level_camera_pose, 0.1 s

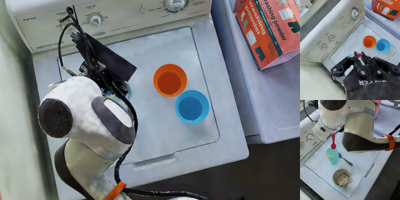R -101 847 197, 18 88 44, 82 11 -56, 22. Camera 1155, 0 99 14, 100 0 0
R475712299518588544582511444022

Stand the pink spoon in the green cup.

R472712300522585549582511444000
